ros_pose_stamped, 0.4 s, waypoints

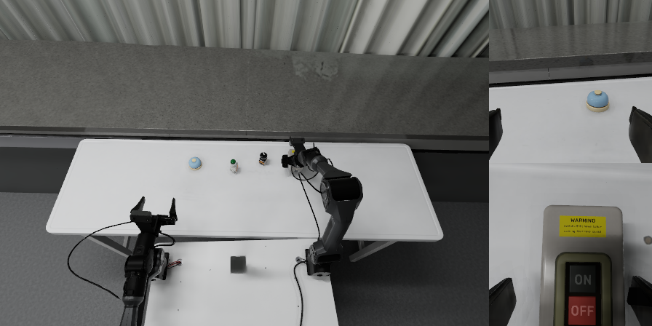R 411 -260 43, 47 0 -88, 0 -100 0, 80. L 184 277 174, 99 -6 -14, -7 -99 -7, 100. Camera -170 -17 1029, 51 -2 -86, -3 -100 0
right_pose: {position: {x: 0.4108, y: -0.2603, z: 0.0430}, orientation: {x: -0.970, y: 0.000, z: -0.243, w: 0.002}}
right_gripper: {position: 0.0798}
left_pose: {position: {x: 0.1842, y: 0.2765, z: 0.1740}, orientation: {x: -0.754, y: 0.051, z: -0.654, w: 0.003}}
left_gripper: {position: 0.0998}

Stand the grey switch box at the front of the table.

right_pose: {position: {x: 0.4102, y: -0.2639, z: 0.0364}, orientation: {x: -0.970, y: 0.006, z: -0.242, w: 0.000}}
right_gripper: {position: 0.0801}
